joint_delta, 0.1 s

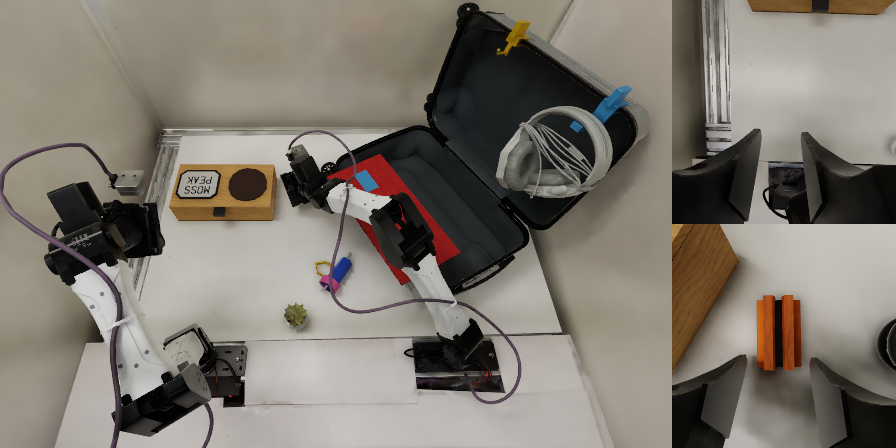R joints 40 141 109 -8 10 8, 494 84 30, 69 35 -63, 47 -88 1, 57. L joints 30 55 77 -73 18 22, 191 370 278, 67 3 -74, 4 -100 -1, 35. Camera -180 5 950, 52 -2 -86, -2 -100 2

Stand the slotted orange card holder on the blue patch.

R498520537493497492501 L500500500500500500501
